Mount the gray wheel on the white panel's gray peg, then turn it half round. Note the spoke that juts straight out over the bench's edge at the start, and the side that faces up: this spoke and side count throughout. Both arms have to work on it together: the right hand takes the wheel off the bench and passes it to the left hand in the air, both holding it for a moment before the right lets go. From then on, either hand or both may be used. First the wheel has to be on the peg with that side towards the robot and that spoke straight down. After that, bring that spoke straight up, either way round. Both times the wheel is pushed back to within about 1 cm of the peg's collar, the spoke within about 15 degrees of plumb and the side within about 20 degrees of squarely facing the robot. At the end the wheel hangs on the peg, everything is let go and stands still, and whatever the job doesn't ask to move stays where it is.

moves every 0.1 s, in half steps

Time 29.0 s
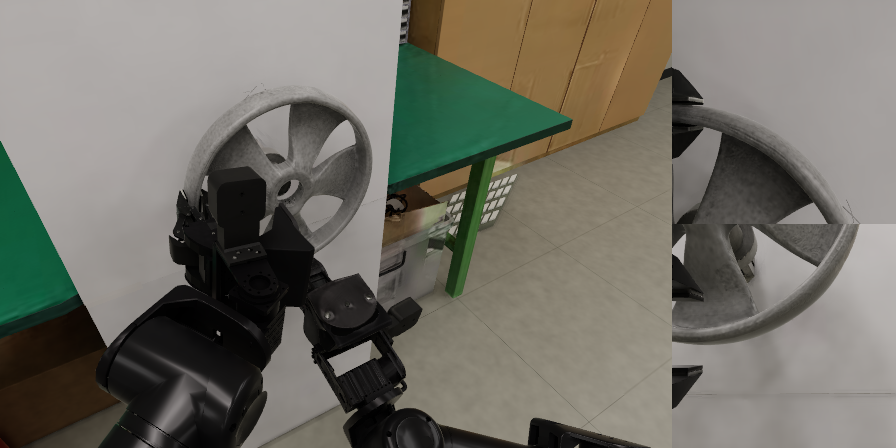C539 R483632386450485585488599511046e582654306 L451589375450496587585516550014e449602246

R490496513495500496500 L491504506
R492496511 L490504507
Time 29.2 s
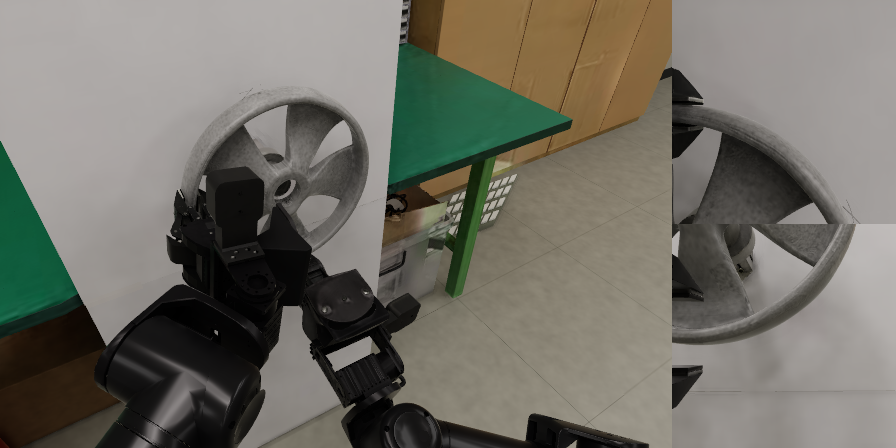C539 R482632388450487585490599509046e581653307 L450589375450496586585517550014e449601246

R491494508497498498500 L494504508
R490496510495498496500 L494502508
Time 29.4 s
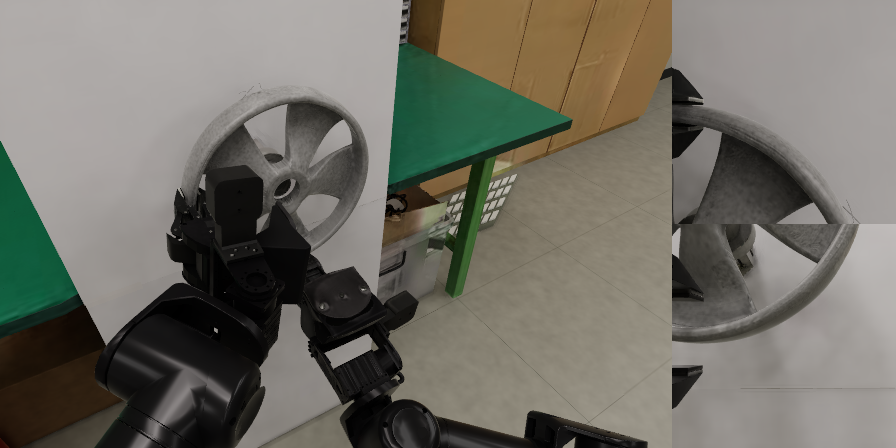C539 R481632388449490585491599507046e581653308 L450589376450496586585517550014e450601246

R492494511 L494502505
R492496511497500498500 L495502506
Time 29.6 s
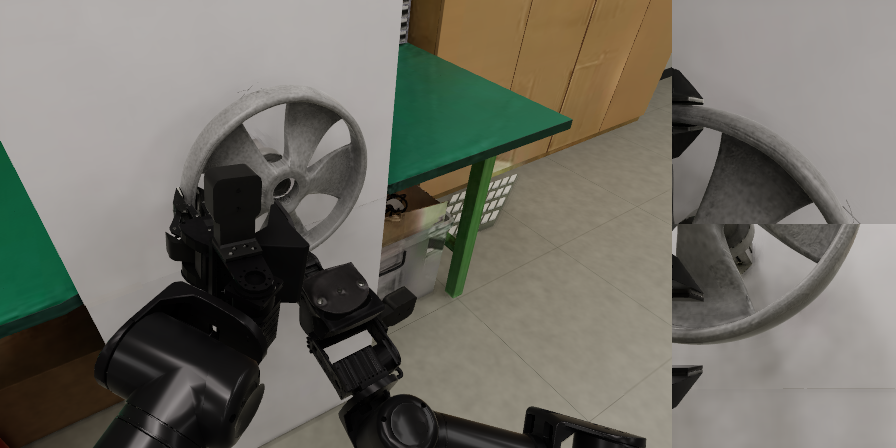C539 R481632390449491585492600505046e580652308 L449589377450496586585517550014e450601247

R492496511494500498500 L494502508
R492492511 L492502507
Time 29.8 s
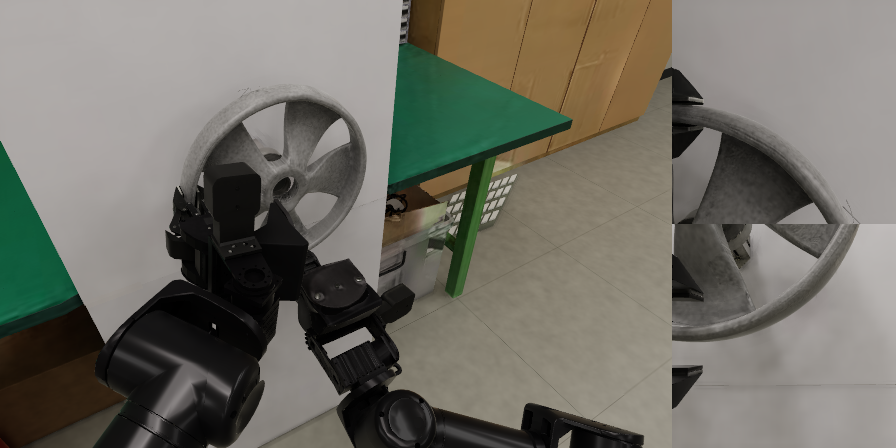C539 R480632391449494586493600503046e579652309 L449589377450496586585517550014e451601247

R492494511497500498500 L492502507
R490496513495500496500 L492502507
